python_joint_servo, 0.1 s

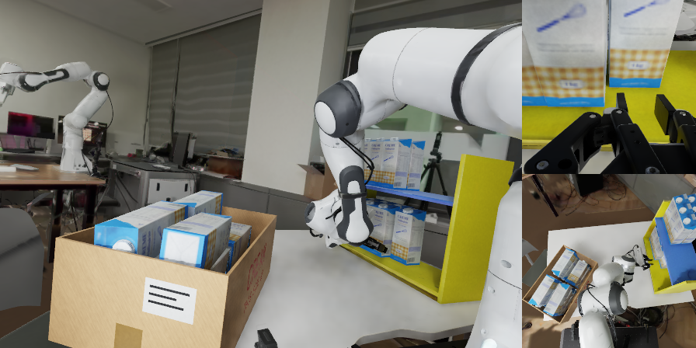R joints 13 70 -33 -88 -66 138 -37, 640 -351 76, 10 -93 -34, -99 -10 0, 33. Camera -176 382 359, 96 -29 -7, -28 -95 12
arm.servo_j([0.230, 1.217, -0.575, -1.529, -1.156, 2.402, -0.651])
arm.gripper.move(0.033)

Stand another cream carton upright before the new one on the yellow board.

arm.servo_j([0.280, 1.140, -0.536, -1.601, -1.106, 2.326, -0.669])
arm.gripper.move(0.034)
